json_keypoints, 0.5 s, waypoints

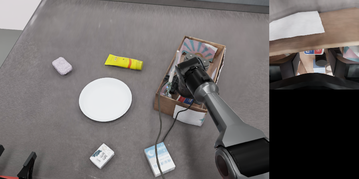R 477 -187 52, 33 -14 -93, 45 89 2, 65. L 198 282 125, 99 -10 -8, 10 99 6, 86. Camera 11 -50 704, 59 6 -81, 10 -99 0
{"right": {"points": [437.7, -169.8, 164.1, 457.7, -225.0, 51.2, 495.7, -149.3, 52.8]}, "left": {"points": [79.4, 294.0, 134.4, 203.9, 334.6, 127.8, 192.8, 229.5, 121.3]}}

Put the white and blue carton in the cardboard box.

{"right": {"points": [383.0, -165.7, 256.9, 421.6, -214.4, 145.9, 442.6, -132.9, 149.5]}, "left": {"points": [79.4, 293.9, 134.4, 203.9, 334.5, 127.7, 192.9, 229.5, 121.4]}}
